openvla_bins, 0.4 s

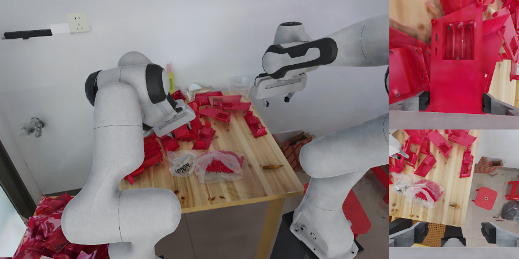R 305 -104 1063, 2 80 60, 94 -22 25, 78. L -63 9 1334, 47 68 56, 87 -46 -18, 73. Camera 887, 0 -79 -62

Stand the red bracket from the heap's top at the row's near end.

128 128 128 128 128 128 255 126 126 126 128 128 128 220
